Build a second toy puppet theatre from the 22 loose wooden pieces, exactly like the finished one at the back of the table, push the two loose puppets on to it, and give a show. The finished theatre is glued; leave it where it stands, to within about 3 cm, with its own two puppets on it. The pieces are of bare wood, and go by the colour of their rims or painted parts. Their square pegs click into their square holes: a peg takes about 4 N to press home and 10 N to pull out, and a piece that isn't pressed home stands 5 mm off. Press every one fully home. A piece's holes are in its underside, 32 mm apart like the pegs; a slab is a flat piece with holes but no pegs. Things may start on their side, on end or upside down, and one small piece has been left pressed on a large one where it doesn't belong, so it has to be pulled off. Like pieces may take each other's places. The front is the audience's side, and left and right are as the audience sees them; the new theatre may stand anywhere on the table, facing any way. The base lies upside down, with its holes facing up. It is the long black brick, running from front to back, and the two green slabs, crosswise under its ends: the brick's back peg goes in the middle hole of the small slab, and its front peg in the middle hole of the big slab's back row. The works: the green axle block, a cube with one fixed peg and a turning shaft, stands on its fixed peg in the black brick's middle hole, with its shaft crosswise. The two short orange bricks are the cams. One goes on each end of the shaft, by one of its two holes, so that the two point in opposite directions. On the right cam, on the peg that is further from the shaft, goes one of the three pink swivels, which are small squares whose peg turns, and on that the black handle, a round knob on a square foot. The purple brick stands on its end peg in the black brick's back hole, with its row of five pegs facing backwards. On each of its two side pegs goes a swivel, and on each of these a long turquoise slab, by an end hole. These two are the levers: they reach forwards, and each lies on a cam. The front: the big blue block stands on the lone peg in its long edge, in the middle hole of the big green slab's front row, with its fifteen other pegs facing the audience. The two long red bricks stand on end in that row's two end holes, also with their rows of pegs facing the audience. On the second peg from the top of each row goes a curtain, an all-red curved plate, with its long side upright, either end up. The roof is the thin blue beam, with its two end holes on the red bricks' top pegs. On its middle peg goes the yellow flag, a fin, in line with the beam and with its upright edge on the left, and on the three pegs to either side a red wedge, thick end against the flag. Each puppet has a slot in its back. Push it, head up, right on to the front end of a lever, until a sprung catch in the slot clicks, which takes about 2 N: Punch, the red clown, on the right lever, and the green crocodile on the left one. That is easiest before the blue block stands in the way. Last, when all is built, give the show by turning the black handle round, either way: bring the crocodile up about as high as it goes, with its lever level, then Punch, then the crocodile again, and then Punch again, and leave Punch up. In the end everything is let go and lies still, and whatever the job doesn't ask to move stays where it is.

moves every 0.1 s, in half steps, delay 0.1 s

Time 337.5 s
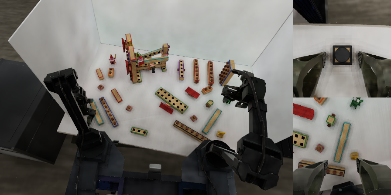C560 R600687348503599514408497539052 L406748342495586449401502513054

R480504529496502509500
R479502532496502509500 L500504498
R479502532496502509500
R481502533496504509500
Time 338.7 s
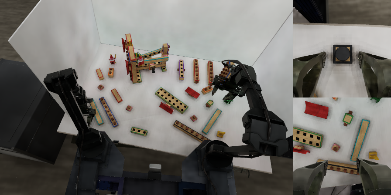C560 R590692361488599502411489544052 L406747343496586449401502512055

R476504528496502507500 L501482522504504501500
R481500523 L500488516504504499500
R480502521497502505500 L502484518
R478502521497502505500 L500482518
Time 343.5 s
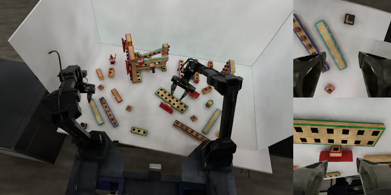C560 R543730381465582455420499561052 L414708362496598479400494494055

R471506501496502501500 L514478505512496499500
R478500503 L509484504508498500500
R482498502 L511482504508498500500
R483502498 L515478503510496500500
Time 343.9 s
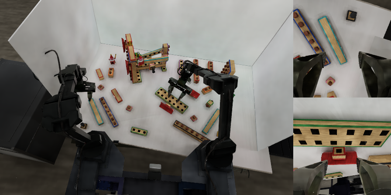C560 R539733380464580452421502561052 L416704363496599486401494491055

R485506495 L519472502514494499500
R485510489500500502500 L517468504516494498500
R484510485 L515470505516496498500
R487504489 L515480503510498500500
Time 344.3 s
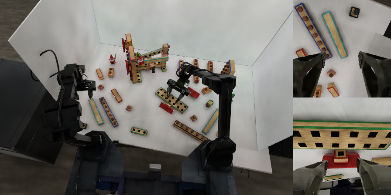C560 R538736379464580452421502562052 L418699363496600494401496487055

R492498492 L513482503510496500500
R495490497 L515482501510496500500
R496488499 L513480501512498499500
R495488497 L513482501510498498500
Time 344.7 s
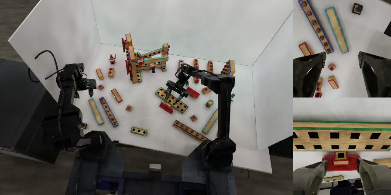C560 R537738378464580452422502562052 L419695363497600500401497483055

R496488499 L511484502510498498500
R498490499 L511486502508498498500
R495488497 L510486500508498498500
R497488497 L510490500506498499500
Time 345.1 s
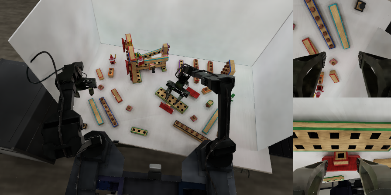C560 R537738378464580452422502562052 L421692363497600506402499481055

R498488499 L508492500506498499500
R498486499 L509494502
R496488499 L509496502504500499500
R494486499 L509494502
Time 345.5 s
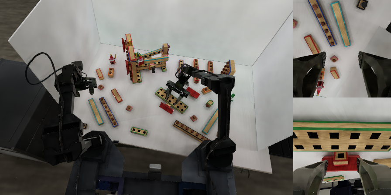C560 R537738378464580452422502562052 L422690363498599510402500480055

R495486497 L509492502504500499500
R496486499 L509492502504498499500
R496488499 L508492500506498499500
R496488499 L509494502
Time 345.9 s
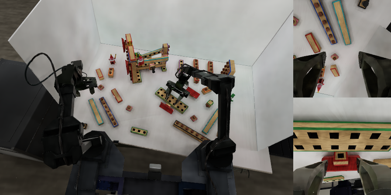C560 R537738378464580452422502562052 L423688363498599512402501478055

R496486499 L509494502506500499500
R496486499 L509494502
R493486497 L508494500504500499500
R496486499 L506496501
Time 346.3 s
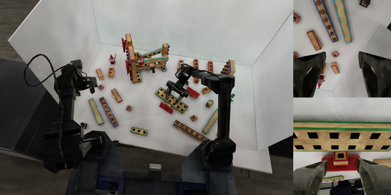C560 R537738378464580452422502562052 L424687363498599515403502477055

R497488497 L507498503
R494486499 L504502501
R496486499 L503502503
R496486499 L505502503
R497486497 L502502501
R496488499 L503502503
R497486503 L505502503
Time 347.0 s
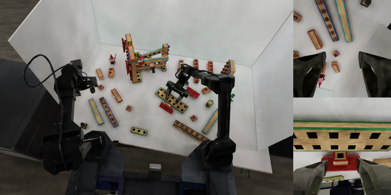C560 R537738378464580452422502562052 L424686363498599516403502477055

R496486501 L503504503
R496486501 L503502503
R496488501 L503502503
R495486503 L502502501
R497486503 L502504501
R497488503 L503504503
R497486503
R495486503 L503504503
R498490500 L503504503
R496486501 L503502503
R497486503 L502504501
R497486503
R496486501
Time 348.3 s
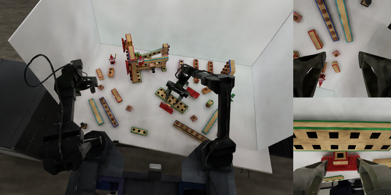C560 R537738378464580451421502562052 L424686363498599516403502477055

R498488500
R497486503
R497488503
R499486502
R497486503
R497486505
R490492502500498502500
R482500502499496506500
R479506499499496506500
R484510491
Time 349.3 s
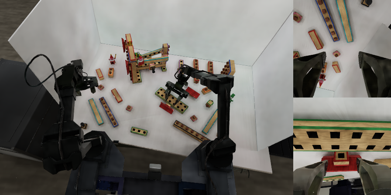C560 R535739377463578450421502561052 L425686363499599516403502477055

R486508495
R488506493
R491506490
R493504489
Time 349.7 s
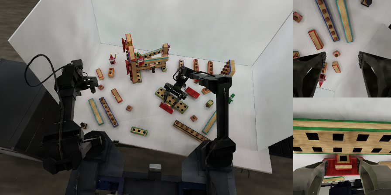C560 R534742376463578450421501561052 L425686363499599516403502477055

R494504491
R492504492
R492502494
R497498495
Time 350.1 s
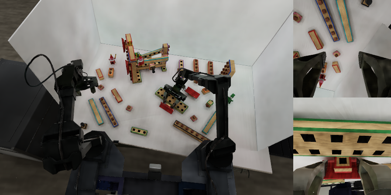C560 R533744375463578450421501561052 L425686363499599516403502477055

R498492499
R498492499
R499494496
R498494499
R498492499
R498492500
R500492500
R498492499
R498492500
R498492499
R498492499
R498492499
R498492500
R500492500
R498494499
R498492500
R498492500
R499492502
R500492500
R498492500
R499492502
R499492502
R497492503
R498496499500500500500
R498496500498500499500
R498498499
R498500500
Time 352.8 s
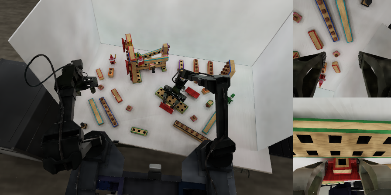C560 R533745374463578449421502561052 L424686363498599516403502477055

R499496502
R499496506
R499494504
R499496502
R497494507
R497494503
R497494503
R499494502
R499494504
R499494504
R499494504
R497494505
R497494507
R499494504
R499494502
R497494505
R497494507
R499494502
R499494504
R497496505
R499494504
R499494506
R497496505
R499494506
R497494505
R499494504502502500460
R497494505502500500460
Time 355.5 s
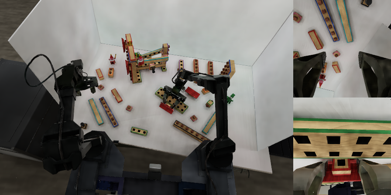C560 R532745373463577449420502560045 L424687363499599516403502477055

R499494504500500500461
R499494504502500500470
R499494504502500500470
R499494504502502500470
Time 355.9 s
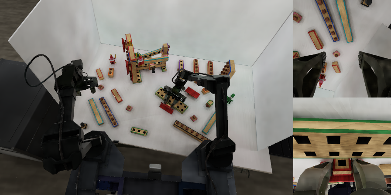C560 R532745373463577448420502561031 L424687363499599516403502477055

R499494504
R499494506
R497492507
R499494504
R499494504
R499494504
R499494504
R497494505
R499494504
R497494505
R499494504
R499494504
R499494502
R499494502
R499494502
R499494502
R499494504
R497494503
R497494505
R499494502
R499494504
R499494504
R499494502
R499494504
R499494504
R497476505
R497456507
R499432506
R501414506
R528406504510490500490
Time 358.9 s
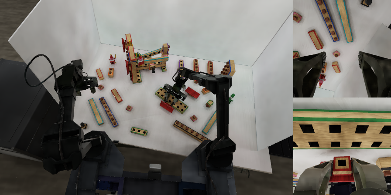C560 R532739374463577449421503561031 L424687363499599516403502477055

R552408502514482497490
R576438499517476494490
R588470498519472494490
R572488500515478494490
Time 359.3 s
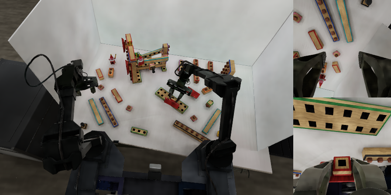C560 R540727373471582451414500551031 L424687363499599516403502477055

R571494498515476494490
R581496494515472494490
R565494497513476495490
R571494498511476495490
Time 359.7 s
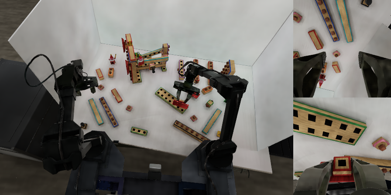C560 R552728371481586453407499536031 L424687363499599516403502477055

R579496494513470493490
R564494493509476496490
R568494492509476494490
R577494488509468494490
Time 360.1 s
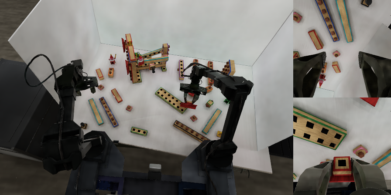C560 R563728370491589456402501521031 L424687363499599516403502477055

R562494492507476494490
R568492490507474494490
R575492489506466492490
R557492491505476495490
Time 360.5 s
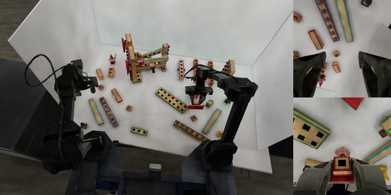C560 R573728367502591458400503502031 L424687363499599516403502477055

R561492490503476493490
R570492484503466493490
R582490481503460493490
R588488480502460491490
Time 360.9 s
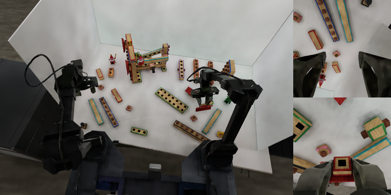C560 R584728365512591461402506482031 L424687363499599516403502477055

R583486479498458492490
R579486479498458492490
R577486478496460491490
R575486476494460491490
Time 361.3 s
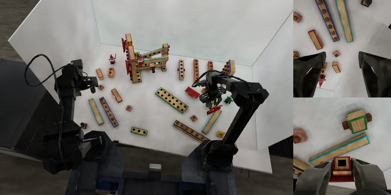C560 R597726361526590466410509457031 L424687363499599516403502477055

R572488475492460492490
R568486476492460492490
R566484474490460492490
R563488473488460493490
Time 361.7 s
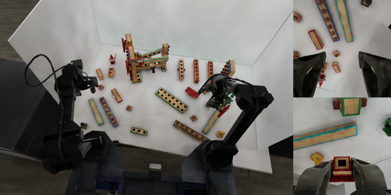C560 R609724357538588470425510435031 L424687363499599516403502477055

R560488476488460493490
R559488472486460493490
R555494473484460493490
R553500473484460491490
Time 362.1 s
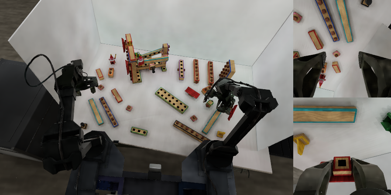C560 R618722353548584475444507417031 L424687363499599516403502477055

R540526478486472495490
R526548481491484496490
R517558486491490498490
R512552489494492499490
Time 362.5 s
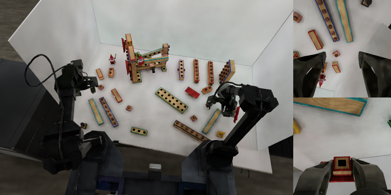C560 R624727351554581479459503409031 L424687363499599516403502477055

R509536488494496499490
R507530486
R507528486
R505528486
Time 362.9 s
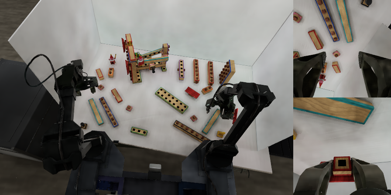C560 R624733351555581479461502408031 L424687363499599516403502477055

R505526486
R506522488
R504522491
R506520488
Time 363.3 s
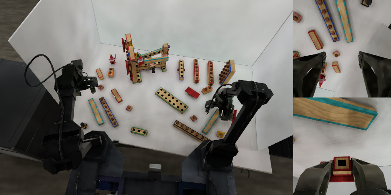C560 R625736350555581479461502408031 L424687363499599516403502477055

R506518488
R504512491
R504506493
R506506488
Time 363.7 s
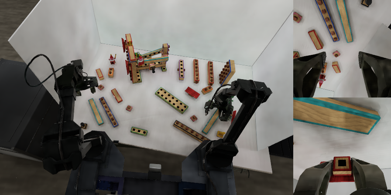C560 R624739350555581479461502408031 L424687363498599516403502477055

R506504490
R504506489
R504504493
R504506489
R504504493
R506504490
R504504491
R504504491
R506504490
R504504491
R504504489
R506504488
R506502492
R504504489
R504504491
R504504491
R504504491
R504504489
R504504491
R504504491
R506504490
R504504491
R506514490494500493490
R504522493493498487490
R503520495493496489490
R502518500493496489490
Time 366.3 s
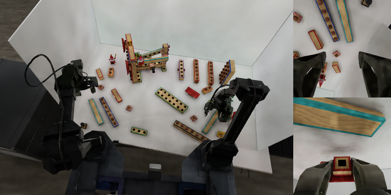C560 R625741350558579477461502408031 L425687363499599516403502477055

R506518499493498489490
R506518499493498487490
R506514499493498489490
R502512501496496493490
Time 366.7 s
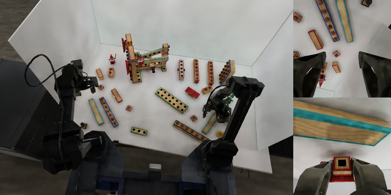C560 R625744350562575476461503408031 L425687363499599516403502477055

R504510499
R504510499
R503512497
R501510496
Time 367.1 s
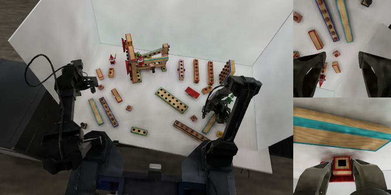C560 R625745350564573476462503407031 L425687363499599516403502477055

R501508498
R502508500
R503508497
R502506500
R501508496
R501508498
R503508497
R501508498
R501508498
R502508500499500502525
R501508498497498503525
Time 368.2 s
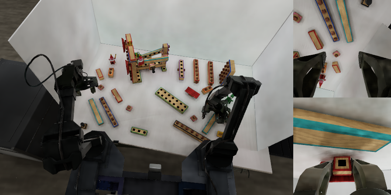C560 R625745350565573476462503407032 L424687363499599516403502477055

R503506497498500500521
R503504497
R503502497
R505502497
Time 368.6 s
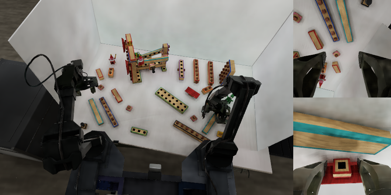C560 R625746350564573477463503407054 L424687363499599516403502477055

R507502494
R505502495
R505502497
R496490499
R488476503
R482464510
R479458515
R479440517502500500513
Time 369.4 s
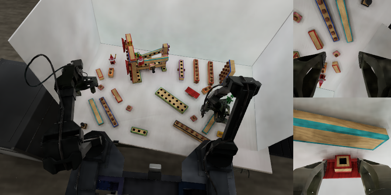C560 R622743351564573475462502407054 L424687363499599516403502477055

R480422519504502501513
R465438535512506506507
R450462549514510509500
R441478557517510510500
